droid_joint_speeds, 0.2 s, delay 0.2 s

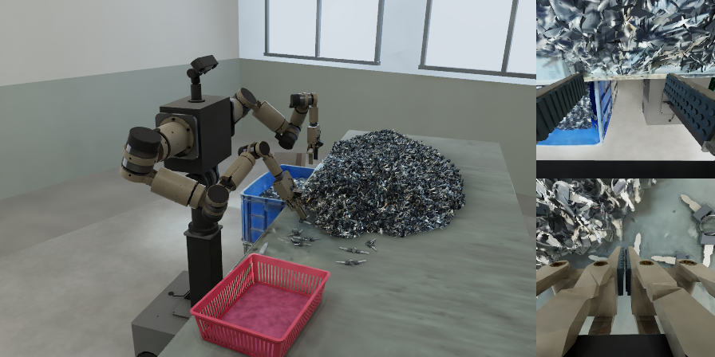R joints 158 -102 27 78 36 -94 -105, 495 -110 54, 45 21 -87, -1 -97 -24, 2. L joints -134 -66 122 -118 -57 132 -56, 389 445 87, 3 -2 -100, -3 -100 2, 76. Camera 941 -1742 820, -32 88 -34, 94 34 0

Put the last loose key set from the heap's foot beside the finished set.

[-0.01, 0.08, 0.05, 0.05, 0.01, 0.01, -0.11, 1.00, 0.00, 0.00, 0.00, 0.00, 0.00, 0.00, 0.00, 0.00]
